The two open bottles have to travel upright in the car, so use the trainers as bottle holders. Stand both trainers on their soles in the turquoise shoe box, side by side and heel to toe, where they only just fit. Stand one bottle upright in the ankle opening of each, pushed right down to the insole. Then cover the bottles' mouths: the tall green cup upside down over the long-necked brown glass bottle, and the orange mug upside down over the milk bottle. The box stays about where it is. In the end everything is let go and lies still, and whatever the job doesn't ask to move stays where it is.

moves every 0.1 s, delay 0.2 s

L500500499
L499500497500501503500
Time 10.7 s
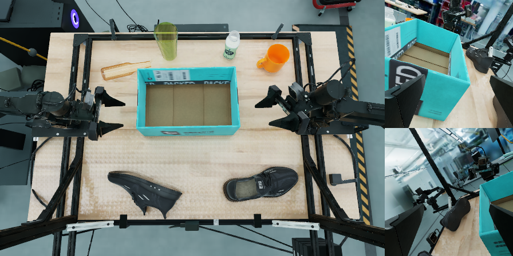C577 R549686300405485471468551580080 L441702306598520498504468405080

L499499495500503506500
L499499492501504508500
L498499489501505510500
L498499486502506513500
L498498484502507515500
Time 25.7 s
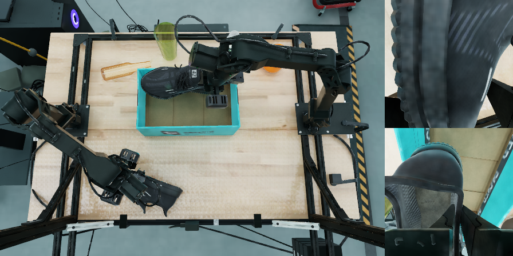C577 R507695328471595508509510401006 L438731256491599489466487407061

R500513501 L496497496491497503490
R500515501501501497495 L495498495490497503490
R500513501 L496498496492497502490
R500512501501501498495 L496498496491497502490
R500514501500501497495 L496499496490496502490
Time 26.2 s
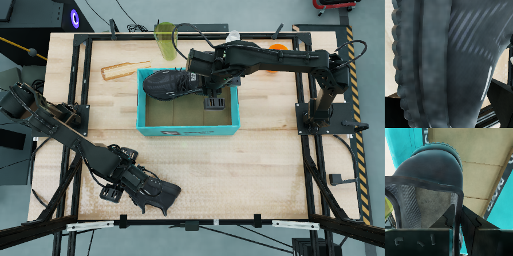C577 R507702328475596510507512401006 L436730254487595472473470409061

R500515501500501497495 L495499495490496502490
R500513501 L495498495492497502490
R500512500500500498495 L495499495492497502490
R500514500500500497495 L495499495490497502490
R500515500500500497495 L495499495489496503490
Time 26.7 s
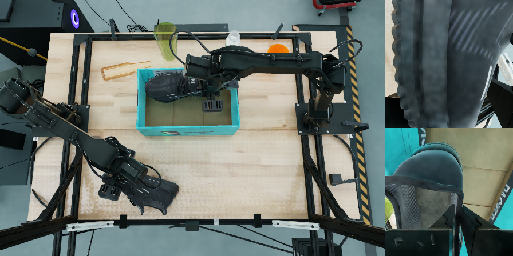C577 R507708329478597510507512401006 L434730252486590459479457412061

R500513499500500497495 L495499495491497502490
R500513500500500497495 L495499496492497501490
R500513501500501497495 L495499496491497501490
R501514500 L495500496490497502490
R501513500500500498495 L496500497491497502490
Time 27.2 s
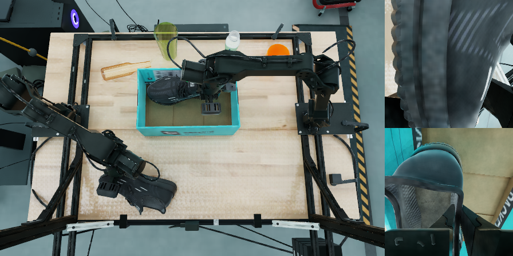C577 R507715329484598510507511401006 L431730250487582444487442419061

R500512500500500497495 L496500498492498501490
R500510500 L496500498492499501490
R500509500500500498495 L497501498493499501490
R500509499 L497500498494498501490
R500508500500500498495 L497501498494499501490
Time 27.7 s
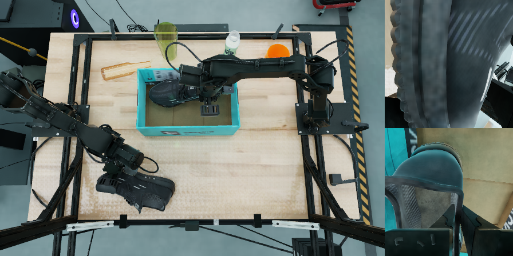C577 R507721329487599510507511401006 L430730250488574434492432427061

R500507500 L497501499495499501490
R501505499 L498500500496499500490
R501504500501500499495 L498500500496500500490
R500505500 L499500500496500501490
R500505500 L499500500496500501490
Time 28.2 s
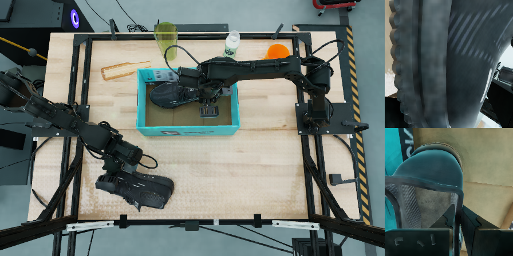C577 R507724329489599510508511401006 L429731249489568427494427432061

R500505499499500499495 L499501500497500500490
R500505500 L499501500497500500490
R500504500500501499495 L499501500496500500490
R500504500 L499501500496500501490
R500504500 L499501500496500501490
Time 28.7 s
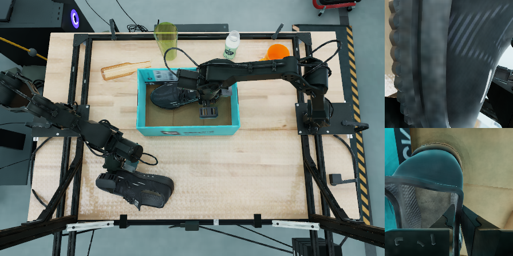C577 R507727329491599510507511401006 L429731250489563423495422437061

R501505500500500499495 L499501501497499501490
R501505500 L499501501497499500490
R501505499500500498495 L498501500497500500490
R500504499 L499500500497500500490
R500502499
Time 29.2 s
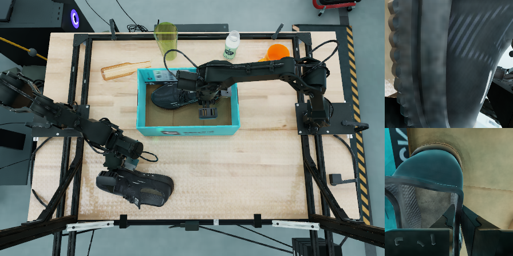C577 R508729329492599511507511401006 L429732250490559420496419441061

hold
hold
hold
hold
R500501500500500500527 L499500500500500501520
R500501500500500500527 L500500500500500500520
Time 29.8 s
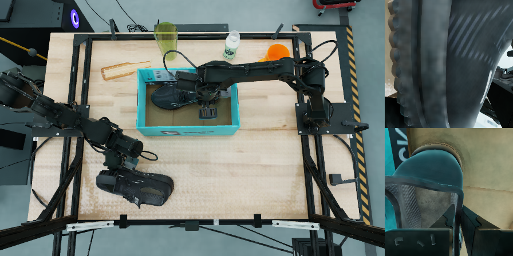C577 R507729329493599511507511401006 L429732250490558419496418443061

R500501500500500500520 L499500500500500501517
hold
hold
hold
hold
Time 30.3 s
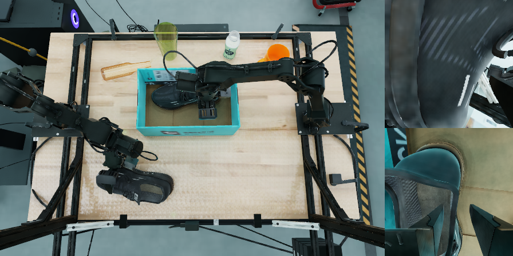C577 R507729329493599511507512401031 L428732250489557419497418443079

L495500503
L489501506
L486501507
L487501507
L487501507
L490501505
R500493499 L490501505
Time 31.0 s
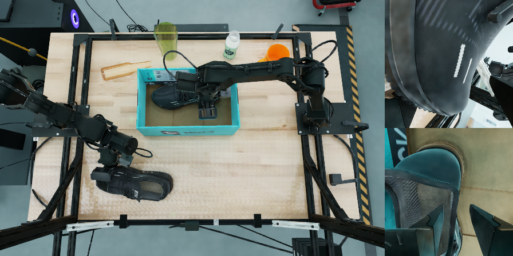C577 R507729329493599511507512401031 L423732253489557419497418443079

R501488499 L489500505
R500485499 L487501506
R500485500 L487501506
R500484499 L487501506
R501486499 L489501506
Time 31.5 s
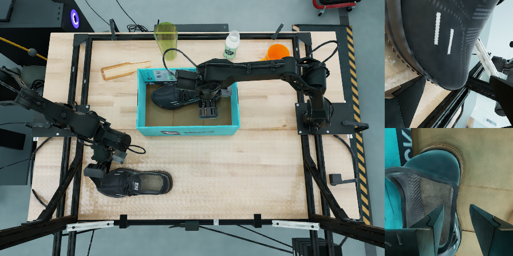C577 R508725329493599511507511401031 L418732255489557419497418443079

R500486499 L492500506502500500500
R500486500 L495498505504500500500
R500484499 L496497506504500500500
R500485499 L496497506504500500500
R501485499 L496498506504500500500
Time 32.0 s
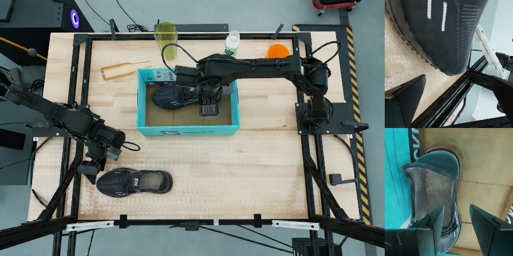C577 R508717329493599511507511401031 L413731258489560421497420440079

R501487499 L497498505504500500500
R502477498500498500500 L509488506510500499500
R503466499501497501500 L520479507516500498500
R508465498503491504500 L529473505518500497500
R514470497505485506500 L534473502518499497500
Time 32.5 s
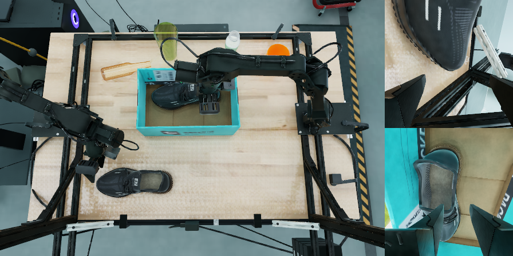C577 R508708328492599511508512401031 L415727261489568428495427432079

R516473497507482507500 L538473498516499497500
R518474496507483507500 L538476497516500497500
R514482497505488505500 L528484498511500498500
R510489498503492504500 L517490498507500499500
R507493499502494502500 L512494498505499500500
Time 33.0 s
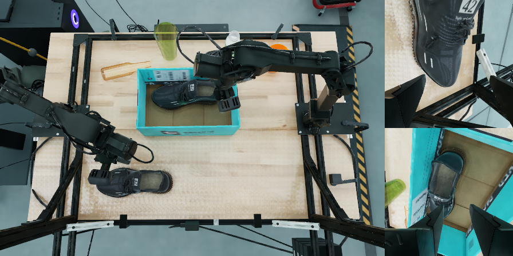C577 R515694326479596516531522407031 L432714260493586450491449414079

R507492499502495502500 L513494498505499499500
R507492498502494502500 L513494498505500499500
R507492498502494503500 L513494499505500499500
R505494499502496502500 L509496499504500500500
R505495499502496502500 L509496498504500500500
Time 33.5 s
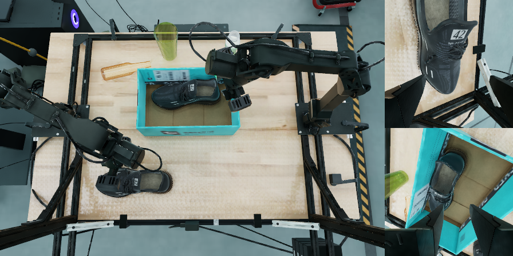C577 R519689326473595517539527412031 L439711258495590457491457410079

R507494498502495502500 L511496497505500499500
R508493498502494502500 L513496497505500499500
R508492499502495502500 L513496497505500499500
R507492499503495503500 L513495497505499499500
R507493498503494503500 L514495497505500499500
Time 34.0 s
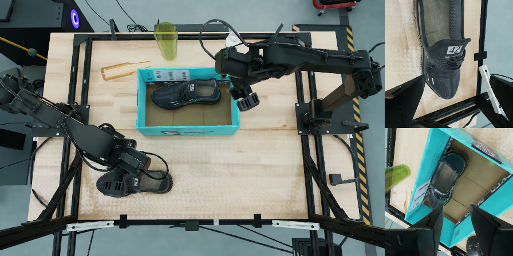C577 R523686325467593517546532417031 L445708257496594465490465407079

R505495499502496502500 L510497498504500500500
R506495499501496501500 L509499497504500500500
R507494498502495502500 L511500495505500499500
R509493498502494503500 L513500494506500499500
R508493498502494503500 L513500494506499499500
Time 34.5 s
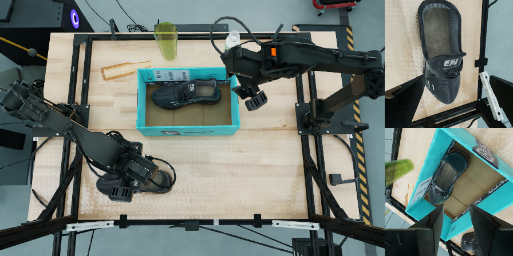C577 R525683324463591518551536422031 L450707255497596471489471405079

R508493498502495502500 L513500495506499499500
R508493498503495502500 L513500494506500499500
R505495498502496502500 L509501497504500500500
R506495499502496502500 L507505496504500500500
R508494498502495502500 L507508494506500500500
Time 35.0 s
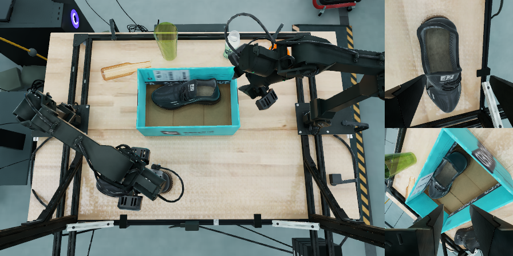C577 R529679323457589517556541428031 L456707251499598481489481403079

R509493498502494503500 L508509492507500500500
R508493498502494503500 L508509493507499500500
R508493498503494503500 L509509493506499500500
R509493498503495502500 L508509493506500500500
R510492497503494503500 L505506497504500500500
